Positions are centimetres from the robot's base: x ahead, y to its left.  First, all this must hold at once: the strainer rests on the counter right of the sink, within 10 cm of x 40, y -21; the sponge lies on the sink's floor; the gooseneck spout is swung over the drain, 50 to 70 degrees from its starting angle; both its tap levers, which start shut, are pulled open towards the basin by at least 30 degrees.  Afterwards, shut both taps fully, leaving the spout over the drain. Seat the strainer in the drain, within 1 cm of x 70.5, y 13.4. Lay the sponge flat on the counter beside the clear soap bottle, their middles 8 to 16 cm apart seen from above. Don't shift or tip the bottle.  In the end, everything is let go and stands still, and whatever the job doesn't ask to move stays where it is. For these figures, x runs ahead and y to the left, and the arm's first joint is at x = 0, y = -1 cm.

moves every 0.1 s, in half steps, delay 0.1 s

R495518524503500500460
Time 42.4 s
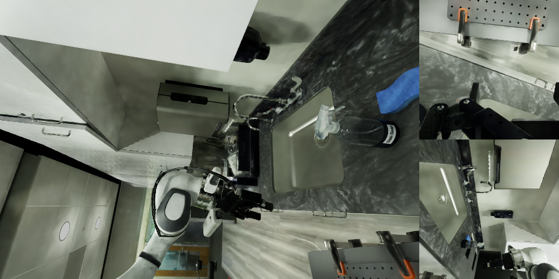C508 R354575303498597477400498501087e345478202

R491536548506500500460
R488542556506498500460
R482552568506498500460
R476556576506498500464
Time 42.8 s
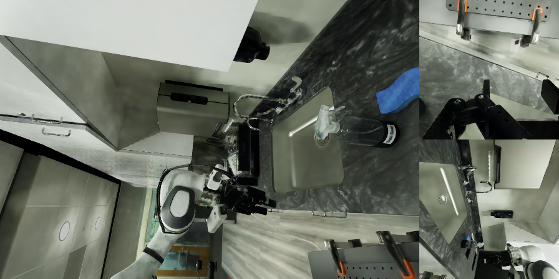C508 R354579308498598480400498500060e346477206

R475558583507500502474
R477544568504502501484
R478542572504502501494
R476542579506502500500
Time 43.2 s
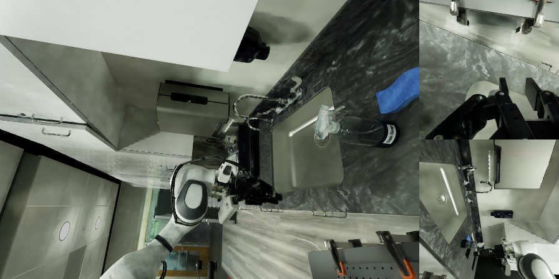C508 R352587316499598483400498498029e346474217

R475546589508502500500
R475538575506502500500
R476542576504502501500
R476544582507502502500
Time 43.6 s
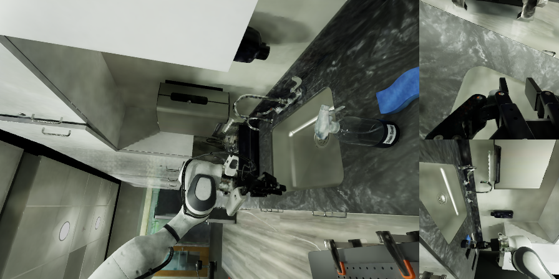C508 R350594326499599486400499497029e347472228

R475550592508502503500
R476542576506502503500
R475544577504502501500
R475546583507502502500
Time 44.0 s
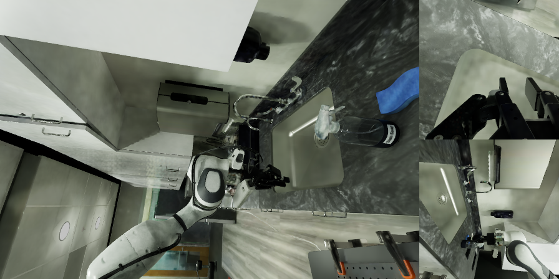C508 R348601335499599490400499496029e347472240

R473552590508502500500
R478542575507502502500
R478546578506502500500
R481548583506502500500
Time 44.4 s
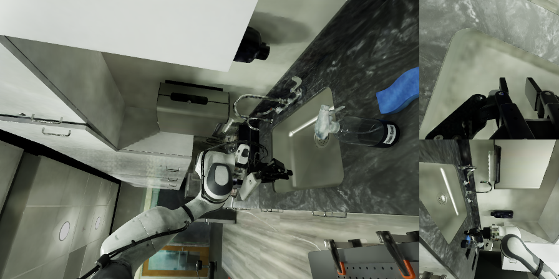C508 R345608345499600493400498496029e348474252

R478552592508502500500
R482544579507502499500
R482548579507500499500
R483550583507500499500
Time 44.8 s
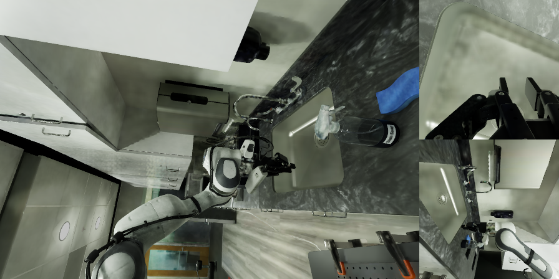C508 R343615354498600497400498496029e348477263

R482554590509500497500
R485544579509500497500
R483548580509500497500
R483550586509500497500
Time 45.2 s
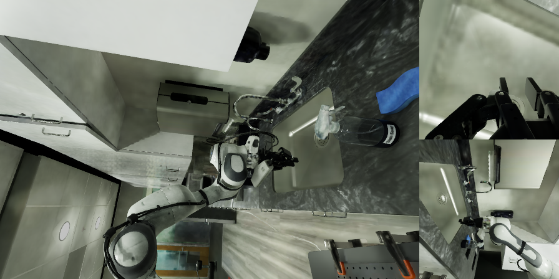C508 R341622364498600500400498495029e348481273

R482554593509500497500
R485544579507500499500
R486548580509500497500
R486552586509500497500
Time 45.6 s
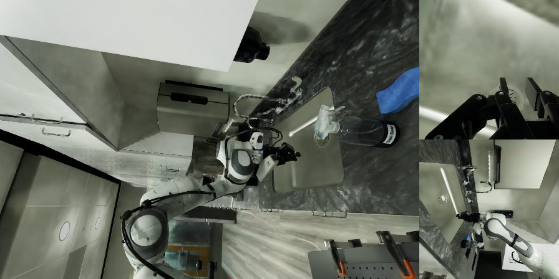C508 R338629373498600503400498494029e347487282

R485556593511500497500
R488546579509500497500
R489550580509500497500
R490554585509500497500
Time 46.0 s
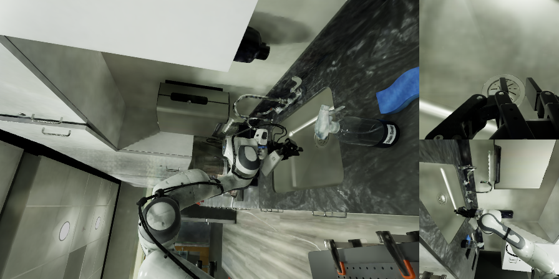C508 R336636383497600507400498493029e346494291

R490558593510500496500
R493550579510500496500
R493556579510502496500
R493562582510502496500
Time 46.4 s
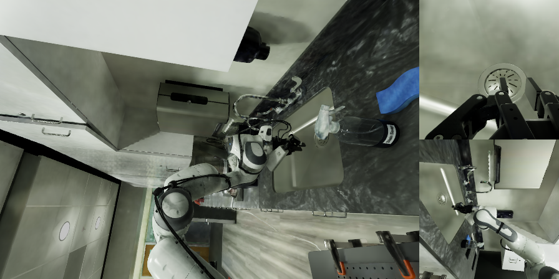C508 R334643392497599510400498493029e346502298

R493568588509500494500
R495556575507500496500
R496564571507500496500
R499564565507500496500
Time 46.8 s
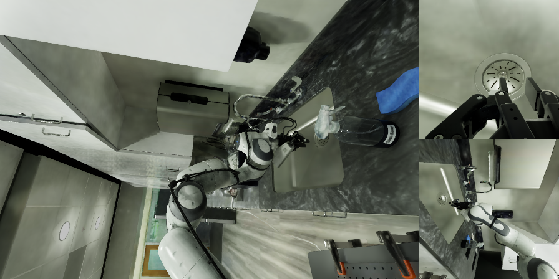C508 R332652400497599512400498493029e344511305

R499564562507500496500
R499560557506500494500
R501550550506500494500
R501540544504500496500
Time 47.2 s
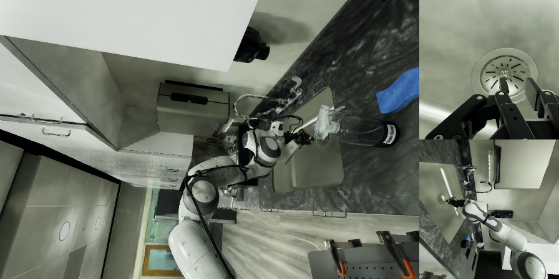C508 R332661405497599513400498492029e344520309

R502532540504502496500
R504524535504502496500
R504522530504502496500
R504520527504502496500
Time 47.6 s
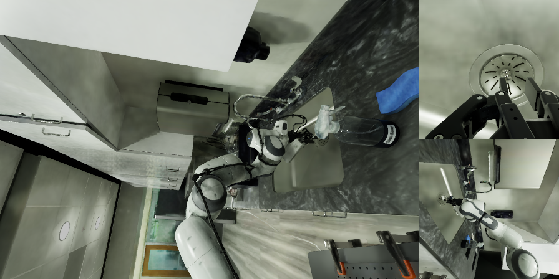C508 R331666408497599514400498492029e343526311

R504520527
R504520527504500496500
R505516526504500496500
R505510523
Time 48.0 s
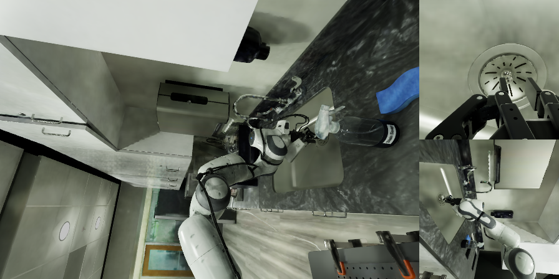C508 R331669409497599514400498493029e343529312

R504504521
R505500520
R504500518
R505500517
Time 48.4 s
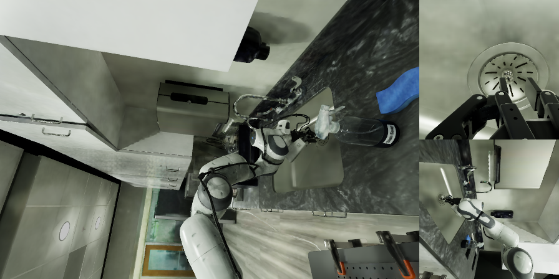C508 R331670410497599514400498492029e343530313

R504500513
R501502510
R500502506
hold
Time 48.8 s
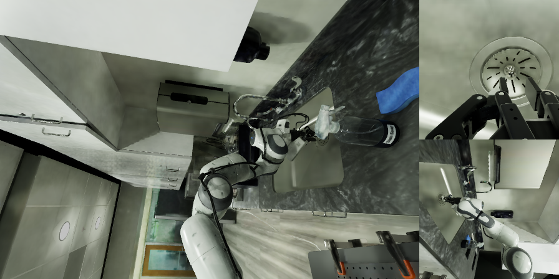C508 R332670411499599515400500492029e343531313

hold
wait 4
R500516506
R500532511
R500536511
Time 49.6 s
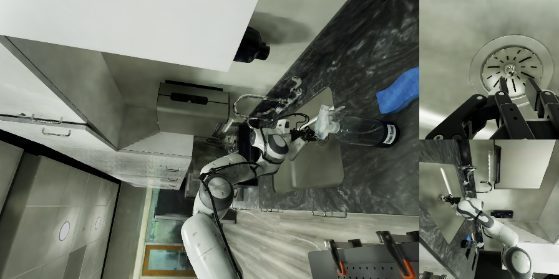C508 R332670412499599516400500492029e342532313

R498542513
R498538513
R500534514
R500528514
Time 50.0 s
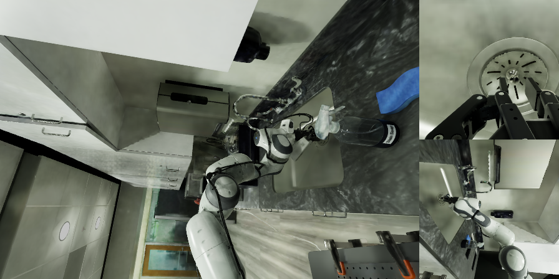C508 R332676413499599515400500493029e342537314

R500524511
R501522507
R500522506
R501522504
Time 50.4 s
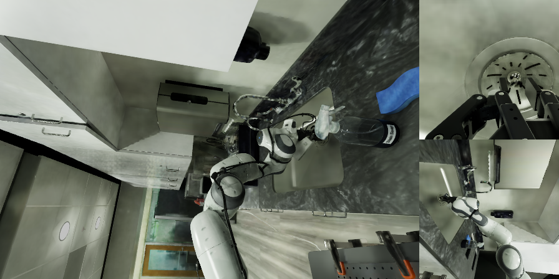C508 R332679414499599516400500493029e342541315

R501516504
R501510504
R501504504
hold
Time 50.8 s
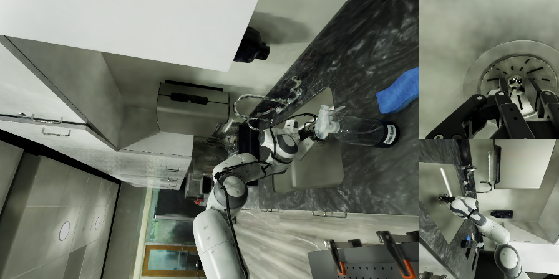C508 R332682414499599515400500493029e342543315

hold
hold
hold
hold
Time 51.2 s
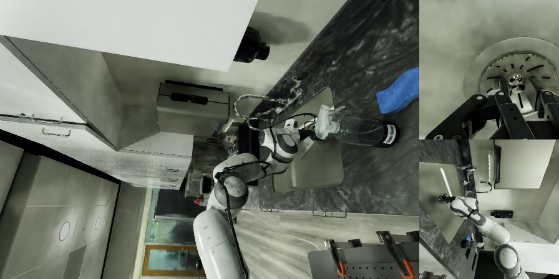C508 R332682415499599516400500493029e342543315

hold
R500502497499500499472
R500502497499500499472
R500500497499500499476
R499500499500500500484
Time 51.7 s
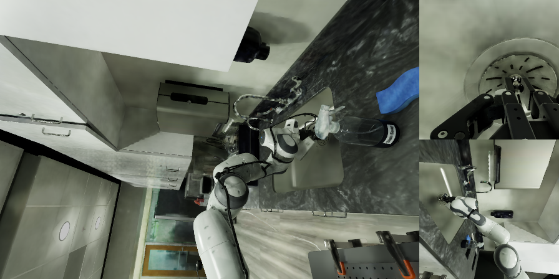C508 R332682414499599516400500493016e342543315

R499500499500500500485
R499500499500500500485
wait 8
R499464499
R499426499
R501382496
R504344487
R520334452494506500490
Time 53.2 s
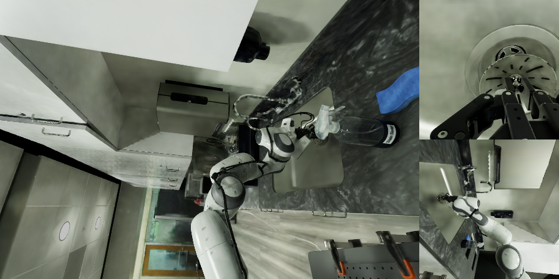C508 R331675417499598518400500492016e342539315

R521374441493506501490
R532384413493510501490
R539412397493514501490
R545426386493516501490
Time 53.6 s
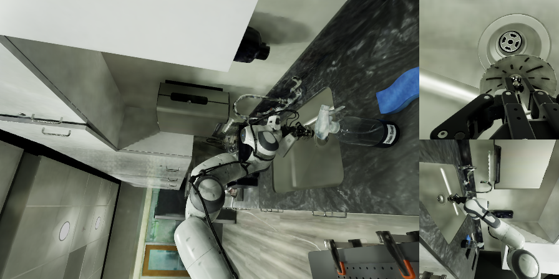C508 R334657415500598518400501495016e343523310

R547432385496516504490
R532444407499514504490
R534448408500514503490
R535450407500514503490
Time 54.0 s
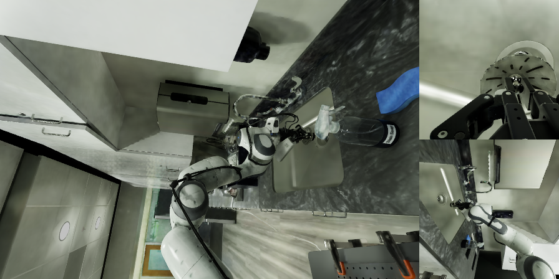C508 R341651403502599515400502501016e344512305

R538450399501516504490
R529456416501512504490
R531454411501514504490
R534452408501514504490
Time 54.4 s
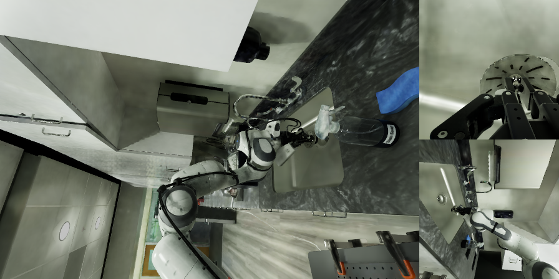C508 R347647393503599514400502507016e346504300

R538450401503516503490
R529454418503512503490
R529452416503512503490
R531452411503514503490
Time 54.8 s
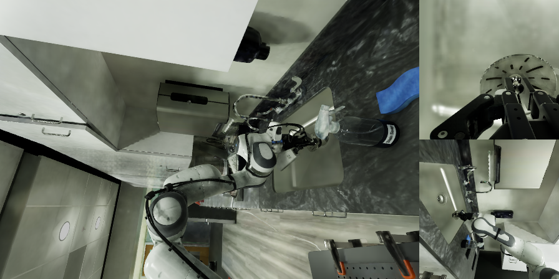C508 R353644383504599514401502513016e347497294

R537450403503516503490
R526456418503512503490
R527454415503512503490
R529452413504514504490
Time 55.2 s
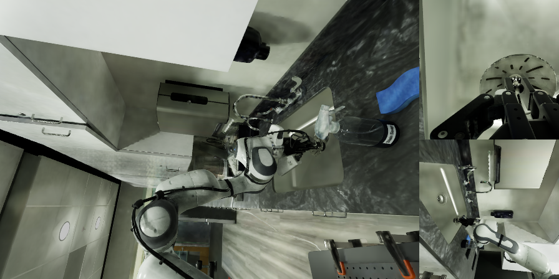C508 R359640374505599514402502519016e349492288

R535452404504514504490
R526458421504512504490
R528456417503510503490
R529454416503510503490
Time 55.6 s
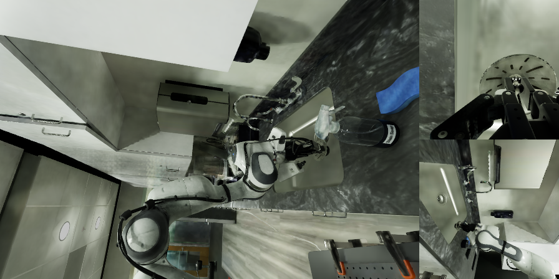C508 R365636364505599513403502525016e350487281

R535452407503512503490
R525458423504510501490
R526458421506508503490
R528460417506508503490
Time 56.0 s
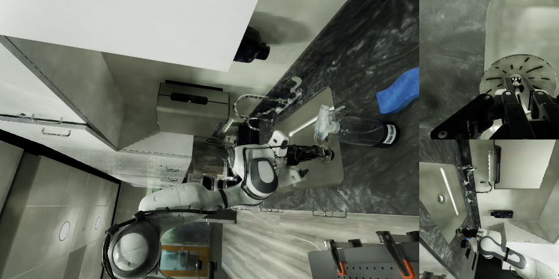C508 R370633354506599512405502531016e352482274

R535458407504508501490
R528464423504504501490
R529464421504506501490
R532466418506506500490
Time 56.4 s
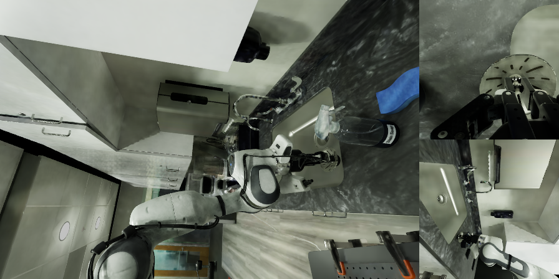C508 R376630344506599512407501536016e354479267

R541468410506508500490
R531472425506506500490
R532480427504510501490
R531488431506510500490
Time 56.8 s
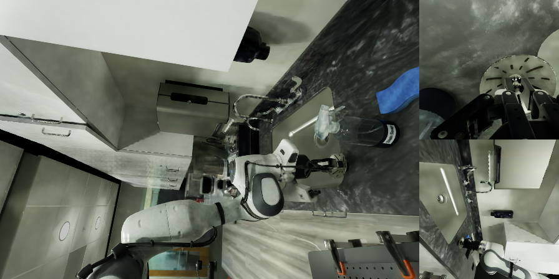C508 R383628334507599512409501541016e356476260

R533494434506512500490
R526494444506510500490
R517504461504506501490
R509510477
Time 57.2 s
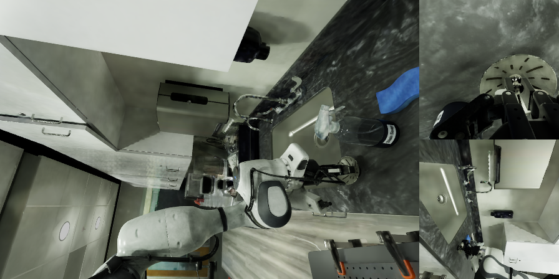C508 R389629326508599511411502546016e358476257

R506514486
R506520489
R504520490
R502520493
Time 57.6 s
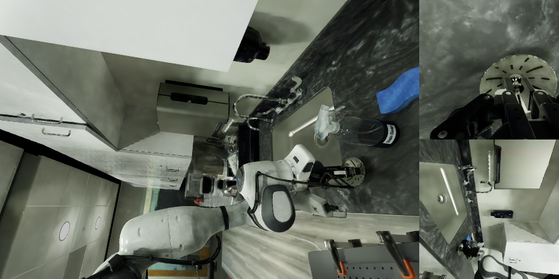C508 R391631325507599512412500548016e358476258

R499520496
R497520497
R497520497
R499516499
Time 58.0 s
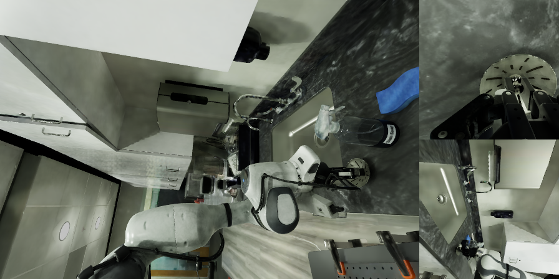C508 R391634324507599512412500548016e359477261

R499510499
hold
hold
hold
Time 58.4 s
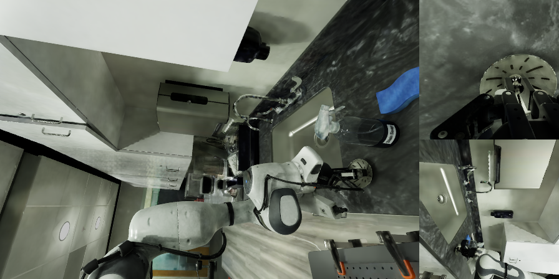C508 R391635324507599512412500548016e359478263

R500500500503496500514
R500500500501496499513
R500500497501498499513
hold
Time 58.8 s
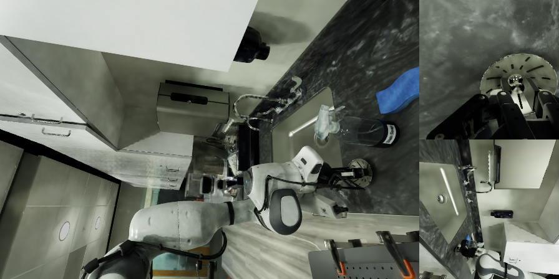C508 R391635324507599513412500547027e360478263

R497500497
R496500496
R497500497
hold
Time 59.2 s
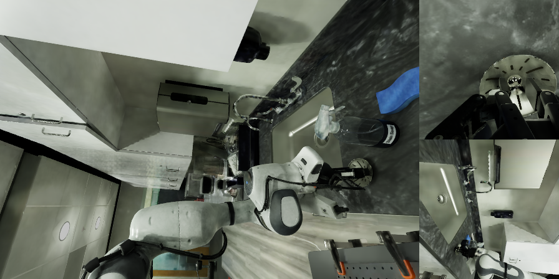C508 R391636324507599513411500547029e360478264

hold
hold
hold
R500462497
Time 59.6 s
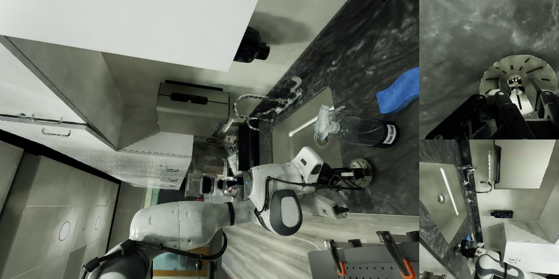C508 R391636324508599513411500546029e359478263

R501424496500496500500
R506402486499482501500
R507390476497468503500
R516394465497458503500
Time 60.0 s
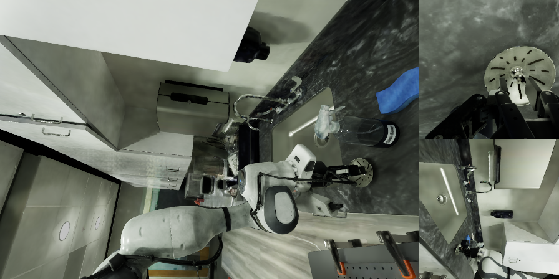C508 R393629324509599513409503540029e358476256

R522404456497450503500
R537420452496446501500
R549430450497444500500
R566446450497448500500
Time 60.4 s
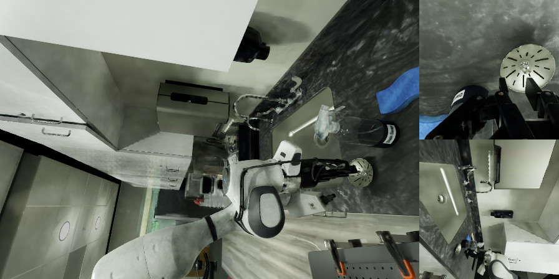C508 R398618319505599512402503517029e359473238

R576456451496450499500
R571464461496460499500
R581470471496462499500
R589476477494460497500
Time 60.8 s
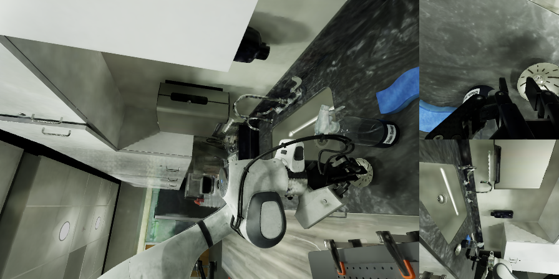C508 R408614312503599513400503493029e360473229

R591480481494462497500
R595488494494462500500
R599498507493462498500
R599504513493464498500
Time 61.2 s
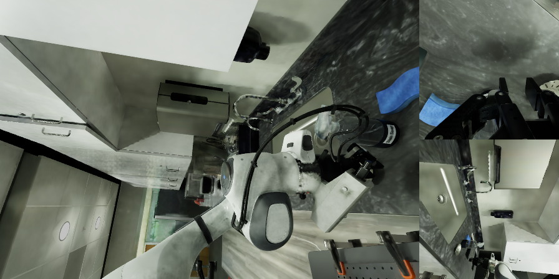C508 R420612309501599513403505474029e363474229

R602512524490464496500
R603518534489464497500
R607520541487462496500
R586516536489472494500
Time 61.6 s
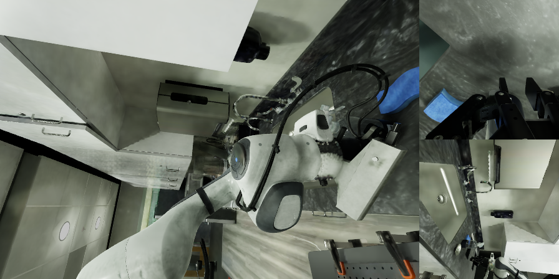C508 R431614311499599514409505458029e364474243

R581520546487470493500
R571524559489466497500
R569526564492464500500
R566530576493462501500
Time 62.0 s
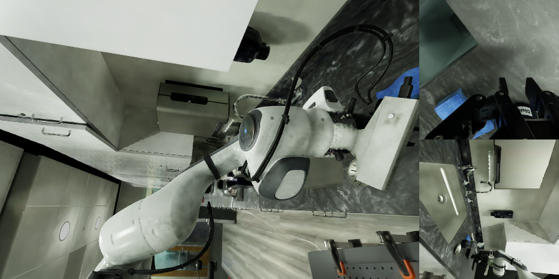C508 R442616316501600510418506444029e363478262

R557532584493460501500
R544528583494464503500
R529528592494464503500
R517526601496462504500
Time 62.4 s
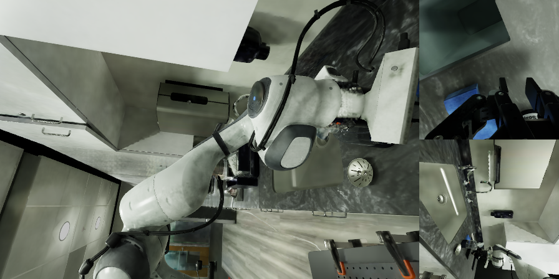C508 R449620326502600506430506429029e365485275

R509522598497464506500
R502520599497460506500
R496518593497458506500
R498514575497466506500
